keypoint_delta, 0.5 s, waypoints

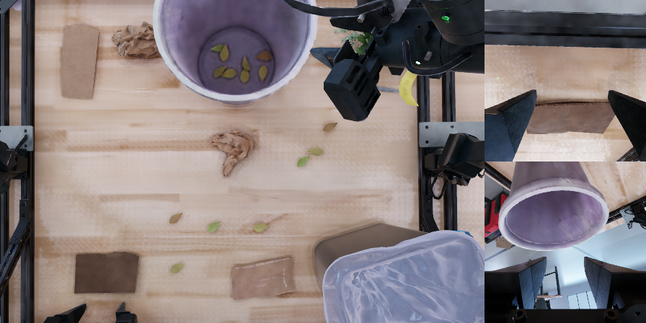R 108 457 154, -62 74 26, -53 -16 -83, 44. L -288 833 -296, -1 96 29, -100 0 -4, 79. Camera 856, 1 100 2, 100 -1 0

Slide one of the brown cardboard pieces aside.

R500500500502501504497499496 L500510518495500499504500500
